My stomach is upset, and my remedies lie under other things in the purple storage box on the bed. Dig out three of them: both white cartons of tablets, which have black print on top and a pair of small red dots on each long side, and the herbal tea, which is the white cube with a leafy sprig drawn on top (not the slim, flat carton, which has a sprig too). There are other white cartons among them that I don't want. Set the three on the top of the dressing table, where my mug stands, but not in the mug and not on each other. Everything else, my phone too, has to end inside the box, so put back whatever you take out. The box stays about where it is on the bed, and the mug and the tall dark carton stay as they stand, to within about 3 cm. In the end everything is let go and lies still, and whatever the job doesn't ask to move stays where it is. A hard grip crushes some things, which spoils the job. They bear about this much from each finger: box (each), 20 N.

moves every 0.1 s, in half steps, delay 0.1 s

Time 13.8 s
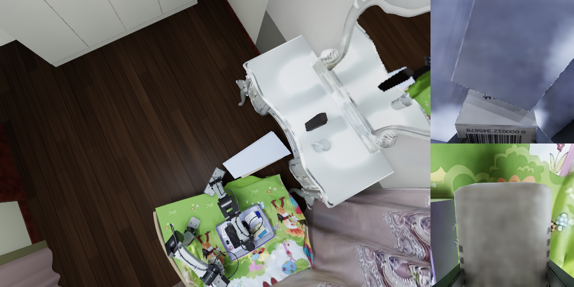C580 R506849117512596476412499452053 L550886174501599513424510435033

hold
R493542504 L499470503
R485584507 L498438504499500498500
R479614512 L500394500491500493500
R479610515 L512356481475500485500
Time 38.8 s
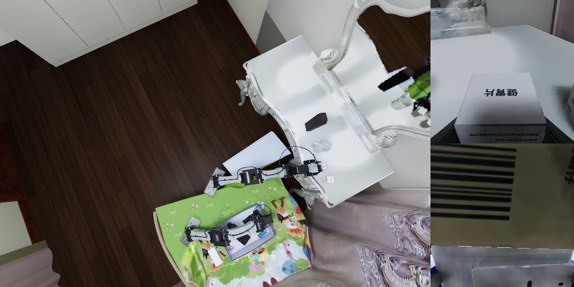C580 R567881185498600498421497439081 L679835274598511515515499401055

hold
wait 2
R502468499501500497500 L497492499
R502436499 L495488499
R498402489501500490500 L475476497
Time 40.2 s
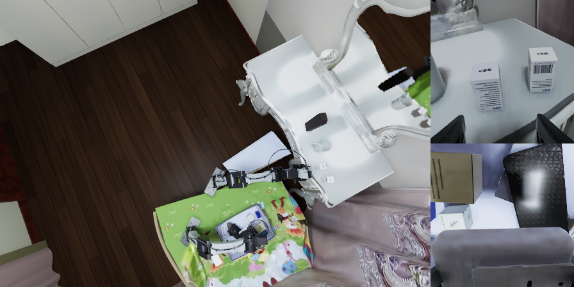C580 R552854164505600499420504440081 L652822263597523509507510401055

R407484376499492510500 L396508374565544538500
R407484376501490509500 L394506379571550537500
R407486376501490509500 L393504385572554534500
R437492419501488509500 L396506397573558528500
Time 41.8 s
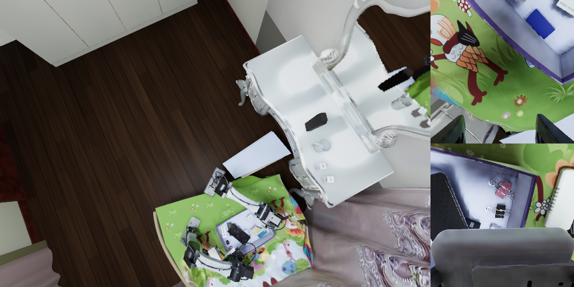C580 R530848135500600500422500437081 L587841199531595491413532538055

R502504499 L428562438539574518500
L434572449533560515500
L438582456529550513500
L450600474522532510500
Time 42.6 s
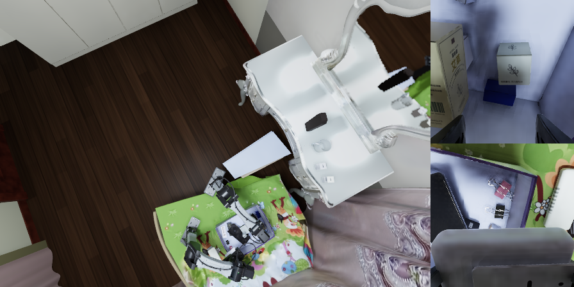C580 R530849135499600500422499437081 L570864182516599500438510578055

L493514511508504502500
L491514512508502502500
L492514510508502502500
L492512510508502502500
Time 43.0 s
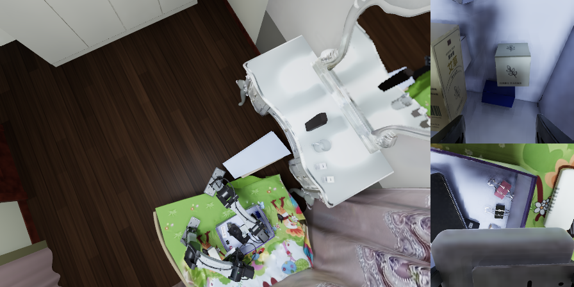C580 R530849135499600500422499437081 L570865183516599501438509578055

L494508506505502501500
L496508505
L498506504
L497504502
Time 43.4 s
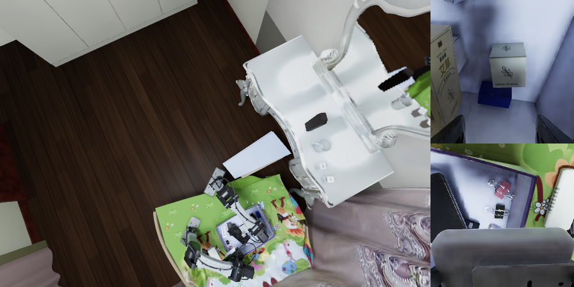C580 R530849135499600500422499437081 L570866183516599503439508579055

hold
hold
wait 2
L496524498502500508500
L491550496503498517500
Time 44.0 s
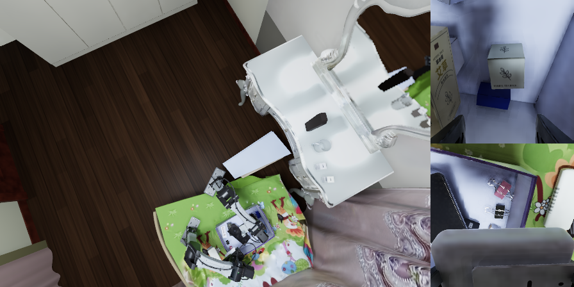C580 R530849135499600500422499437081 L570866184516599504439507579055

L488566496504498519500
L487568494502496520500
L492554491496496512500
L497548490495496508500
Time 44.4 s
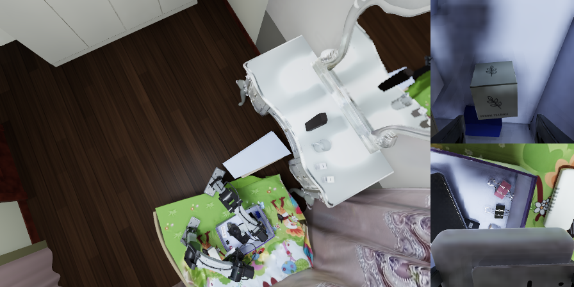C580 R530849135499600500422499437081 L568877184507599509439497579055

L496544493494498506500
L499546494495498503500
L497536495495498503495
L498526497496498505495
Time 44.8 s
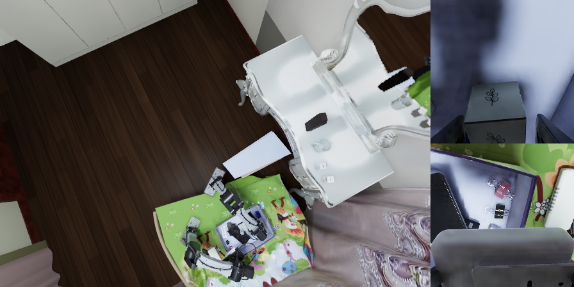C580 R530849135499600500422499437081 L567884184506599508439497579054

L500512496495496503495
L500506493495498503495
L500504493495498503495
L502502492494498501495
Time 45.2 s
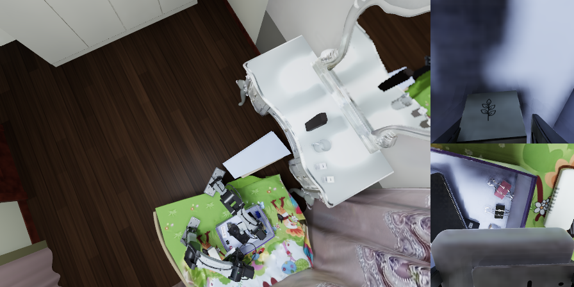C580 R530849135499600500422499437081 L567886184506599509439497579046

L502502492494498501495
L500502493495496503495
L500502496497498502495
L501500497498498501495
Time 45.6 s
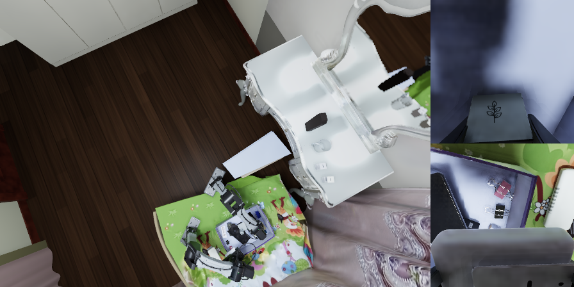C580 R530849135499600500422499437081 L567887183505600507439497579039

L503500498498498501495
L504500500498498501495
L504500500500498500495
hold
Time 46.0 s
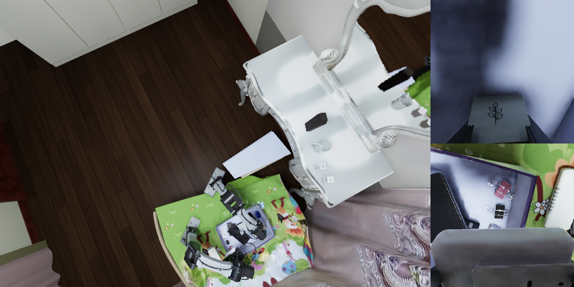C580 R530849135499600500422499437081 L566887183505600507439497579033

hold
hold
hold
hold
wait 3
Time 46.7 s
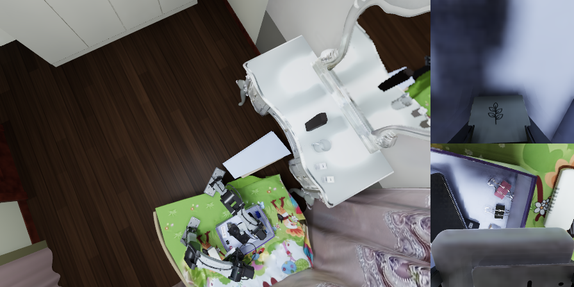C580 R530849135499600500422499437081 L566887183504600507439497579033

hold
L503466501499498498495
L503434501498498497508
L503392498489500490500
L506360494482500483500
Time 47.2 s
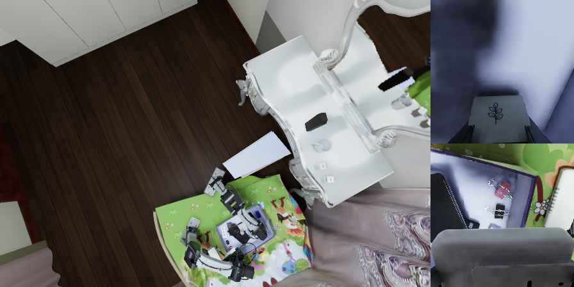C580 R530849135499600500422499437081 L566884184502600509438494578032

L512336500473494474500
L519328505466486467500
L532344523463470466500
L541362536462456467500
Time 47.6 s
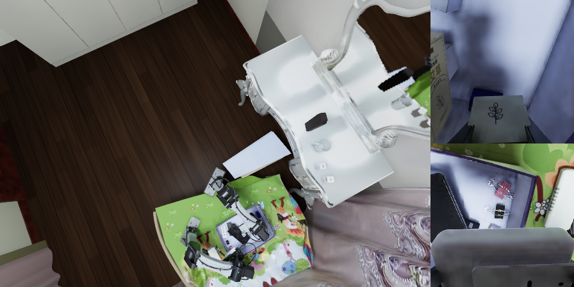C580 R530849135499600500422499437081 L568864185511599499434508575032

L557386552458438469500
L568400559454426470500
R507514547500492500500 L578414567452418471500
R517528595500484500500 L574430577451414476500
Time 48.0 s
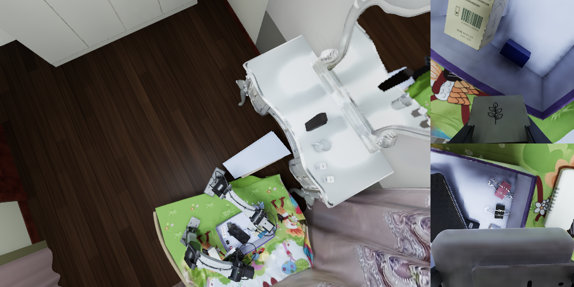C580 R530849135499600499422499437081 L581847193531594486417534545032

R518542631501480502500 L573442582449414477500
R513546642503482501500 L574446584446416476500
R506554618503488501500 L575444590443418476500
R502562599503492501500 L576444595442418474500
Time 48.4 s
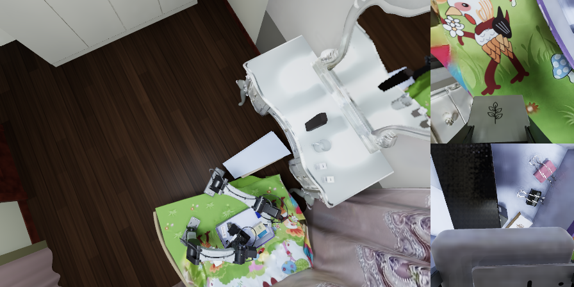C580 R536855155499600499433499426081 L599839207553583482415553493032

R492574561 L574448600440422473500
R488584535501502506500 L574450603439424472500
R482584513502504508500 L572452611439428472500
R482578509502504508500 L572454615439430469500
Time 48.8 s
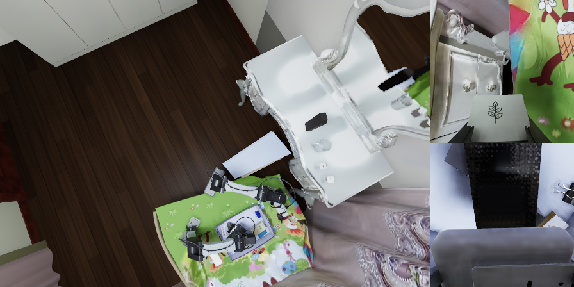C580 R538865165502600499435500424081 L617832226574566487440556443032

R481568507502502508500 L572468620439436469500
R481564507501502506500 L572486623440440471500
R481548507501500506500 L567500627441446472500
R479530508502500508500 L564500630443450471500
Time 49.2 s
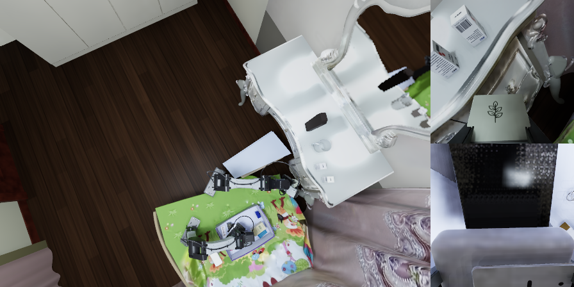C580 R537874165502600499435500424081 L632824248590544501479544413032

R484518508501500506516 L558498631446456469500
R486516508500500504516 L556494632447458466500
R486516508500500504509 L559492621454464467500
R485516507 L564482611460470465500
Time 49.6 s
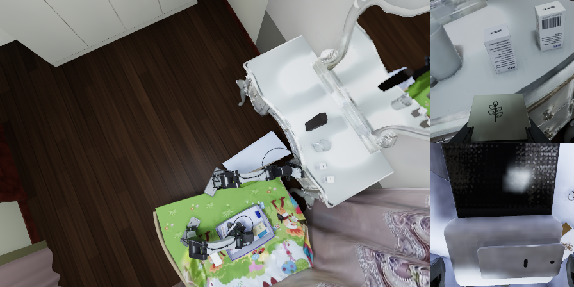C580 R537875165501600498435499424096 L644828273594530516510521403032

R486474504 L569484587470478469500
R491430501 L573488571476484472500
R491402482501506497495 L573502547484490482500
R500392465501510486495 L572512531490494487500
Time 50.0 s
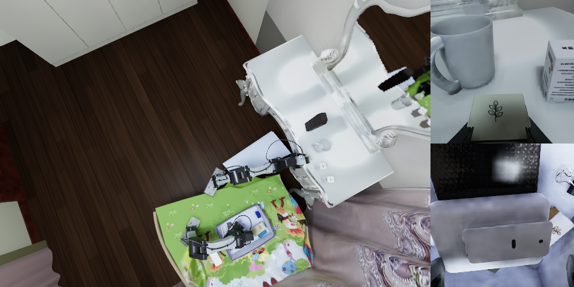C580 R532872165493600498435494424095 L656832289594521525525503403032

R479402438500514484495 L561516517497498490500
R468410416498518480495 L551514511501498490500
R453428395496520481495 L529512506
R440444385492522484495 L513510502
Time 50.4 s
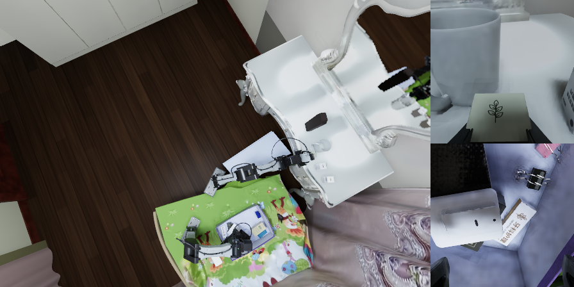C580 R528860155496600499427496432088 L667837293595517526526499404032

R425462375491522489495 L503506498
R415472378490520495495 L502506499
R420486390491514496500 L502506499
R426496400492510498500 L501506497
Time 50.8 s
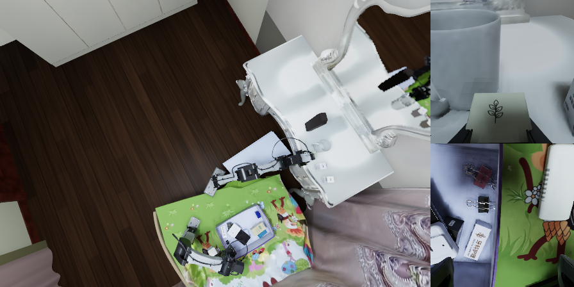C580 R518855135502600496415500447082 L667837293595516526526499404032

R435516420495504499500 L501506497
R449528430493502497500 L502506499
R463550454493496497500 L501506497
R473564470495494496500 L501506497
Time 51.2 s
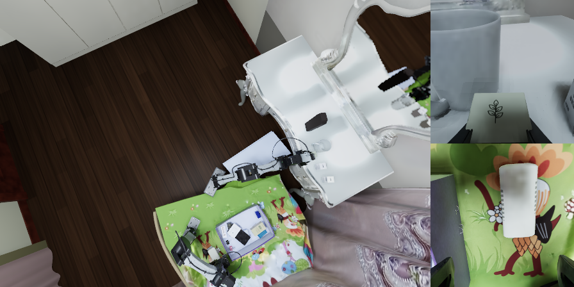C580 R508860122502600495411499455081 L667837293595516526526499404032

R478542487497492499500 L501506497
R484512496497494499500 L501506497
R494494494496494498500 L501506497
R494492494496496498500 L500506500
